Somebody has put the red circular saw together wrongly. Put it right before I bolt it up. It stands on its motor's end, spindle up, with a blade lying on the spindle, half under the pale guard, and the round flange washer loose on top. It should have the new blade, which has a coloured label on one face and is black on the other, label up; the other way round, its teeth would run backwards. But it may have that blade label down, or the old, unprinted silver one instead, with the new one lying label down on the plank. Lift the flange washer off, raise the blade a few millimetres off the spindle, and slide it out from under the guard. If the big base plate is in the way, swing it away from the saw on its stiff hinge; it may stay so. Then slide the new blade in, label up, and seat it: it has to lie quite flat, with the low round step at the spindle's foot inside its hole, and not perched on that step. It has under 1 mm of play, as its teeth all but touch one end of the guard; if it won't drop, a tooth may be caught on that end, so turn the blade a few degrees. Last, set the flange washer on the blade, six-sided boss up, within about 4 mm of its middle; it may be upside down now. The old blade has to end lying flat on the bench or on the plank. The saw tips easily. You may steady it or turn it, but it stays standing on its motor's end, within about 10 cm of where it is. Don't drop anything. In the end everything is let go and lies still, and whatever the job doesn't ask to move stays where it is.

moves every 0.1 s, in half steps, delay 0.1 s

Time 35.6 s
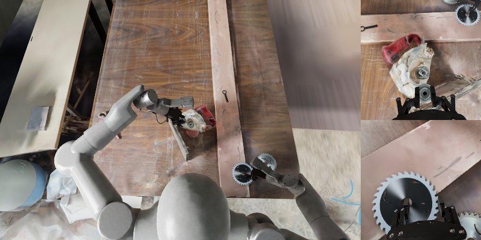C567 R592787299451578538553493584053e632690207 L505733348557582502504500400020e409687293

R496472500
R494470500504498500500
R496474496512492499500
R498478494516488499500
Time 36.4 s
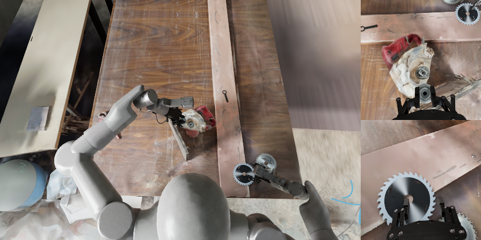C567 R593780297448573544542476588053e627692196 L505733348557582502504500400020e409687293

R507494488528480494506
R505492488528480496500
R507492488530480494500e477526475
R507492490530480494500e475530477
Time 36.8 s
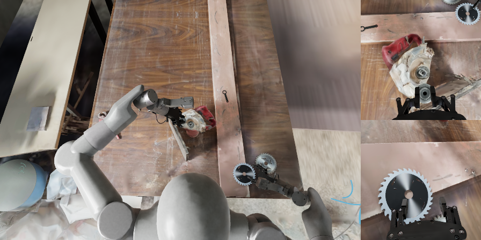C567 R594778294443564551524453585059e623695192 L505733348557582502504500400020e409687293

R508490494532482496505
R508490492530482496505
R508490492530482496506
R508490494532480494500
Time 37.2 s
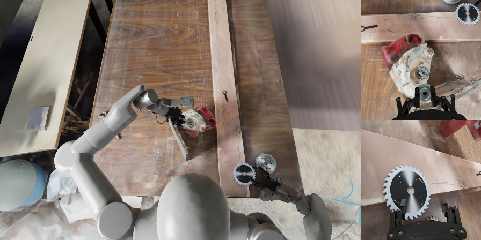C567 R596777291437555555509435575064e619701188 L505733348557582502504500400020e409687293

R508490494532480494500
R508490496532482496500
R510492497532484496500e501516510
R512492499534486496500e529480518
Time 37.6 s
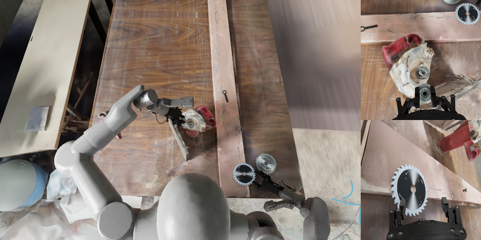C567 R597776288431546556495420560066e614710187 L505733348557582502504500400020e409687293

R507502484532480492505e531476520
R507508476532480492505e511502513
R507510478532482492500
R507508486528488494500
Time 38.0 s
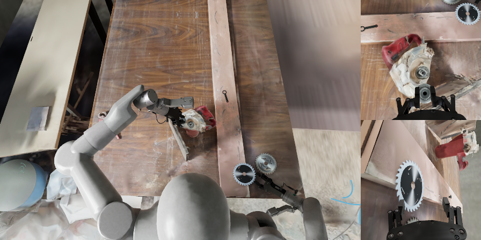C567 R599777286428539557486411544070e617708190 L505733348557582502504500400020e409687293

R506504494524494499500e531472522
R504502496510496499500e539460524
R501510488504494496500
R504506492512494495500
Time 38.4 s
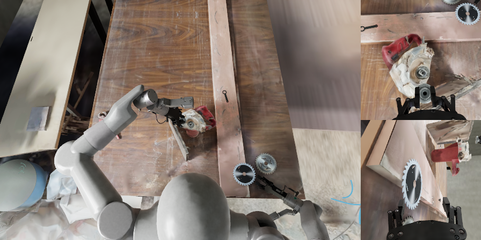C567 R601779283425532558481406527070e621706193 L505733348557582502504500400020e409687293

R504508492514494497500e515490517
R506506496514494497500e515492519
R502504496508496498500
hold
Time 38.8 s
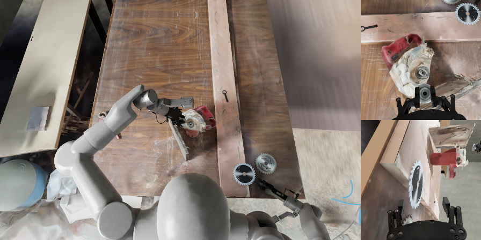C567 R601780281424528558478404518070e623705196 L505733348557582502504500400020e409687293

R498498504
R498498502
R498496502
R498496502
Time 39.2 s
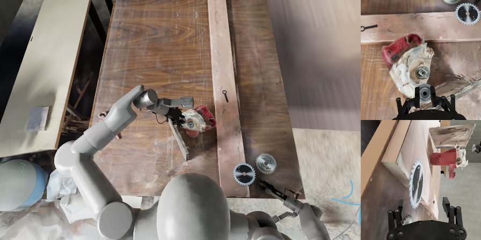C567 R602781281424528558478404517070e623705196 L505733348557582502504500400020e409687293

R498496502
R498496502
R498496504
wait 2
R496504506
R495510510
R495512510
R493510512
R489504513
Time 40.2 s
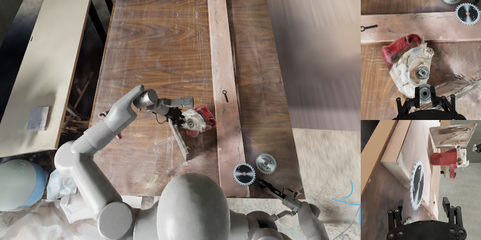C567 R600782283424528558478404517070e623707197 L505733348557582502504500400020e409687293

R485500515
R483496513
R485496513
R489496511
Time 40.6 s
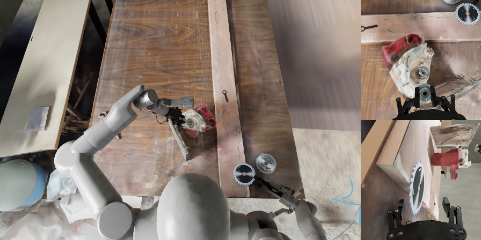C567 R598783285424528558478404517070e622708197 L505733348557582502504500400020e409687293

R489496511e504496504
R489496511e506494504
R486498507
R490498505
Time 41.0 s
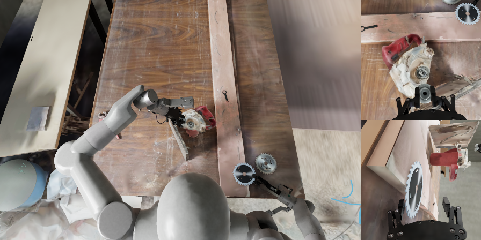C567 R596782287424528559478404517070e622708197 L505733348557582502504500400020e409687293

R496498502
hold
R498500500500500500460
R498500500500500500460
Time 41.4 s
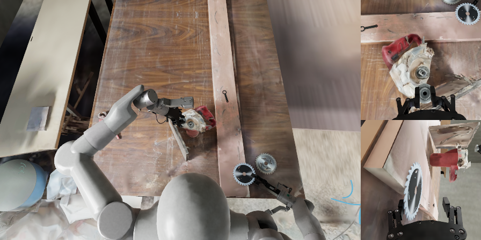C567 R595782288424528558478404517064e622708197 L505733348557582502504500400020e409687293

R498498500500500500460
R498498500500500500462
R500498502500500502473
R500498502500500502490
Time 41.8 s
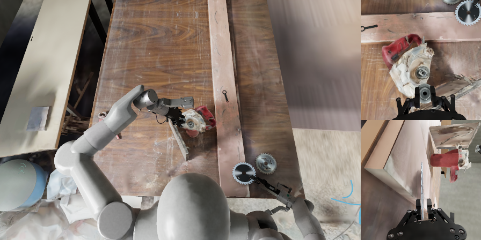C567 R595782288424528558478404517006e622708197 L505733348557582502504500400020e409687293

hold
hold
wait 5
R500492500
R500484500
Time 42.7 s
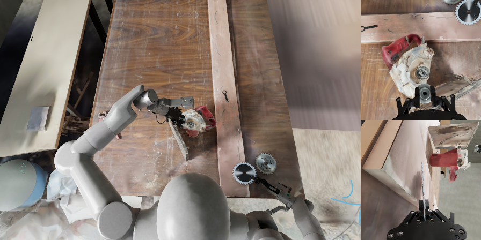C567 R595782288424528558478404517001e622708198 L505733348557582502504500400020e409687293

R498478500
R498478498
R498478498
R498478498
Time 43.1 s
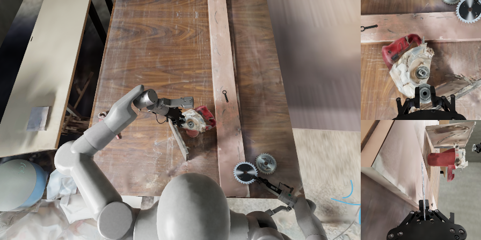C567 R595778288424528558478404518001e622706196 L505733348557582502504500400020e409687293

R496486498
R496494498e506488502
R498496500e506492504
R496498498
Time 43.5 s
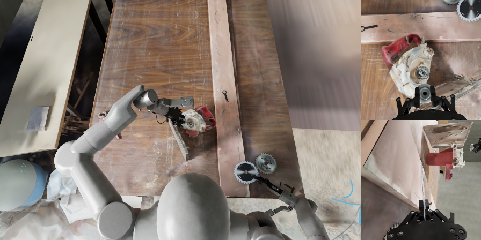C567 R595776288424528559478404518001e623704195 L505733348557582502504500400020e409687293

R496498500
R496498500
R496498500
hold
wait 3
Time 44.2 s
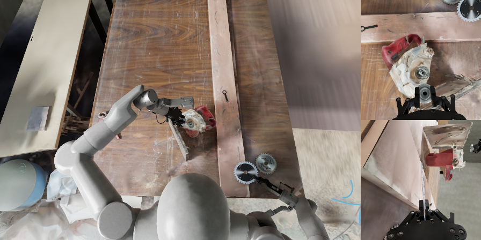C567 R595776288424528558478404517001e623703196 L505733348557582502504500400020e409687293

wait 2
R488494509491504511500
R477490517479510523500
R469486520477512527500
R469488520479512525500e517484517
R469488520477510525500e528470529
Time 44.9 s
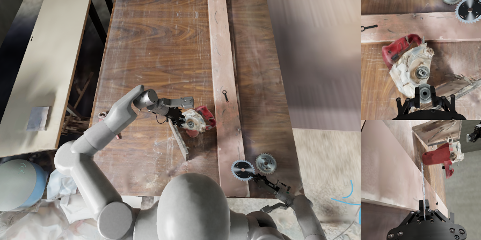C567 R590774291424524561496405532001e623704196 L505733348557582502504500400020e409687293

R467494512473506525500
R467490514475508525500
R469490516477508525500e528470537
R469490516477508525500e530466544
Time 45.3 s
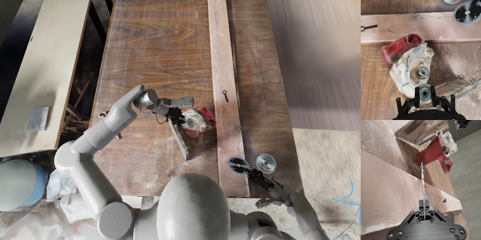C567 R584771296425519563518414547001e627700201 L505733348557582502504500400020e409687293

R467494514475508525500
R467492514475508525500
R469490516475508525500
R469488518477508525500
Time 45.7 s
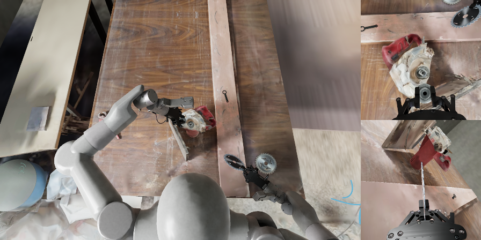C567 R578769299427516566538429560001e632695209 L505733348557582502504500400020e409687293

R467488518477508525500
R469486518477508525500
R469486516477508525500
R471486514477506525500
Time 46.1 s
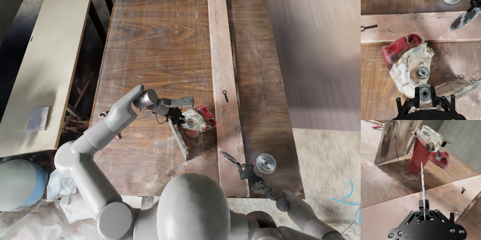C567 R572767303430514570556450567001e634692215 L505733348557582502504500400020e409687293

R473484512477504527500
R477484511479504527500
R476482509480504529500
R478482507480504529500
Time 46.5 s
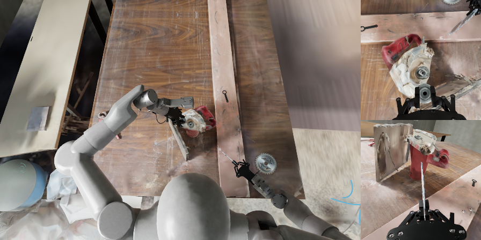C567 R568765305430513570566472570001e635692218 L505733348557582502504500400020e409687293

R478480505480504529500
R478482505480504529500
R478484505479502527500
R480482507480504529500
